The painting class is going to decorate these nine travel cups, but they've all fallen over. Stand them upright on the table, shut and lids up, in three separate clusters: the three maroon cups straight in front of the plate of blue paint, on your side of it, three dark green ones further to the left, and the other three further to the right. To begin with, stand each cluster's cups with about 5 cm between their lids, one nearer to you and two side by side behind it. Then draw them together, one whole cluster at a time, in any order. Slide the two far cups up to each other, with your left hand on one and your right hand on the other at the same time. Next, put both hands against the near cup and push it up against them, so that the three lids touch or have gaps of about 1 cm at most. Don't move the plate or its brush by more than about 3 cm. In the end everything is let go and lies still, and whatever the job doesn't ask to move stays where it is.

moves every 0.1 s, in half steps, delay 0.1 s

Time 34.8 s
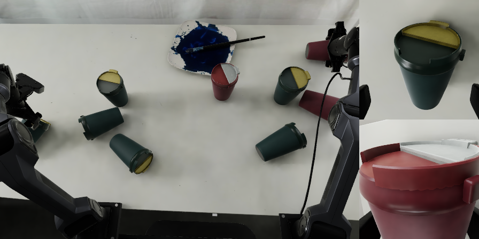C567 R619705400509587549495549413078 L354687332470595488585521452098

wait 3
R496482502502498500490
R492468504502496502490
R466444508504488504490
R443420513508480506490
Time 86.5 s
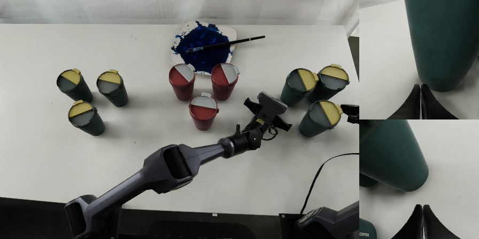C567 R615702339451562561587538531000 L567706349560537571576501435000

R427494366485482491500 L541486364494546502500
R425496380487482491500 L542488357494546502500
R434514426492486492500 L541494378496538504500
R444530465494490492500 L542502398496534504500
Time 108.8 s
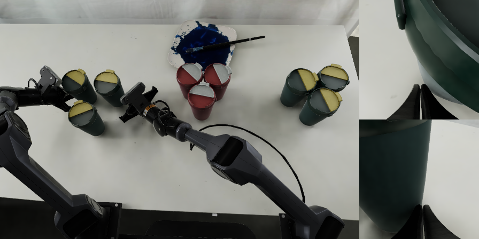C567 R433705363433534566570499572000 L386706365548576545571497429000

R477496489 L508494500
R481496489 L502492500
R483496489 L500492500
R485494489 L500492500
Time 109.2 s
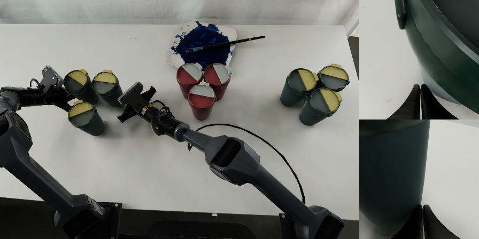C567 R432705363433534566570499571000 L387706365548576545571497429000

R487494489 L498494500
R487494489 L498494500
R487496487 L498494502
R487496489 L498496502
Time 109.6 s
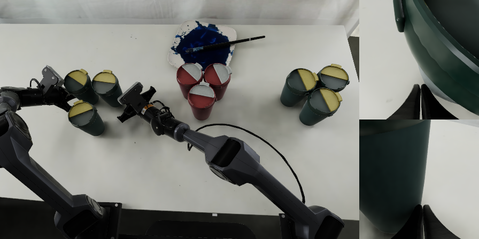C567 R432705363433534566570499572000 L387705365547576545571498429000

R492496492
R494496496
hold
hold
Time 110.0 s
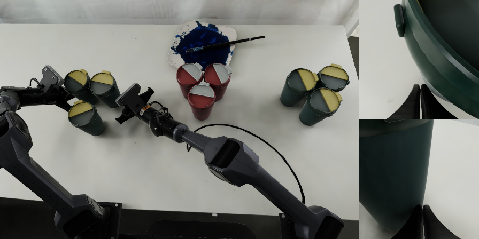C567 R430705361432535564569500573000 L387705365546576545571499429000

hold
hold
R508498500 L490492493
R516496495 L481486487
R523494479 L472478465498496496500
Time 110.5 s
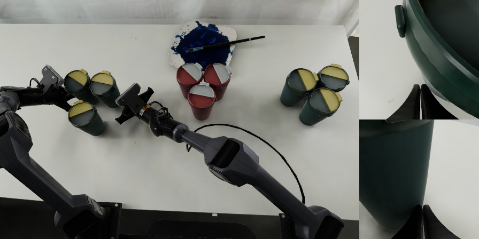C567 R430705361432535564568499573000 L387704365546576546571499429000

R526484467502500500500 L465476444493494490500
R500474426502490502500 L477488409489486481500
R472472391502480504500 L492500384482480473500
R450474365504472506500 L515510367478472473500
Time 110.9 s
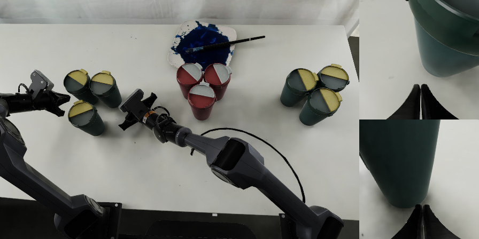C567 R432705353431537562566499575000 L382701356547575547575494434000

R442476353504468508500 L530508362479466475500
R446488365504470506500 L545500367479462481500
R453498380502474504500 L549496373481458485500
R458504430502482502500 L554498397483458487500
